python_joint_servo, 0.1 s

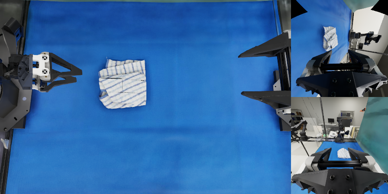R joints 1 -53 70 -2 -15 -1, -4 -181 280, -2 100 -4, 100 2 4, 66. L joints 8 -44 77 9 -11 -95, 32 198 148, 11 -87 -47, 0 -47 88, 65. Camera -134 7 675, 21 1 -98, 1 -100 -1
right.servo_j([0.015, -0.930, 1.218, -0.029, -0.263, -0.018])
right.gripper.move(0.066)
left.servo_j([0.138, -0.767, 1.344, 0.163, -0.198, -1.664])
left.gripper.move(0.065)

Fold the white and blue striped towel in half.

left.servo_j([0.140, -0.760, 1.333, 0.168, -0.200, -1.672])
left.gripper.move(0.066)
